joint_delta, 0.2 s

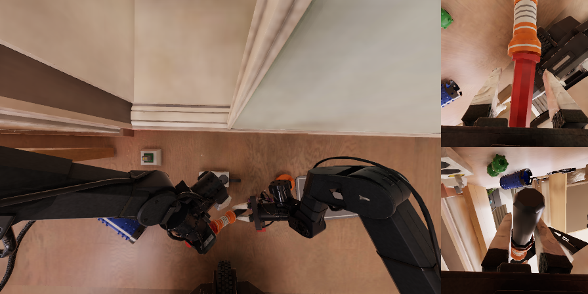R joints 23 136 -41 -65 51 100, 97 -51 121, -20 92 -34, -97 -15 19, 25. L joints -50 108 -69 28 6 -2, 106 52 241, -68 -20 -71, -45 -64 62, 49. Camera 357 7 605, -3 0 -100, -1 -100 0

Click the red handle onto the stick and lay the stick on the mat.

R500500500501500500475 L501458471550504492502
